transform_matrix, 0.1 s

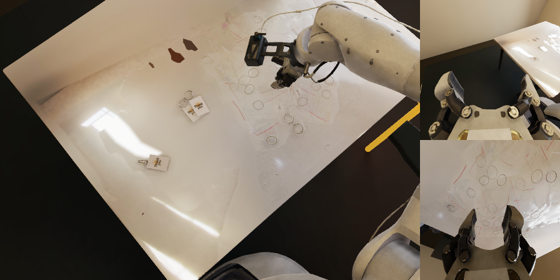R 477 -409 87, 24 20 -95, 63 -78 0, 58. L 357 446 318, 89 -37 -26, -39 -92 0, 126. Camera 191 10 1061, 24 -18 -95, -59 -81 0
right matrix: 0.740 0.630 0.237 0.477 0.598 -0.777 0.197 -0.409 0.308 -0.004 -0.951 0.087; gripper: 0.058
left matrix: 0.237 -0.385 0.892 0.357 -0.104 -0.923 -0.371 0.446 0.966 -0.005 -0.259 0.318; gripper: 0.126

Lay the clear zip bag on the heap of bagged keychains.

right matrix: 0.749 0.618 0.240 0.505 0.587 -0.786 0.193 -0.433 0.308 -0.004 -0.951 0.086; gripper: 0.051
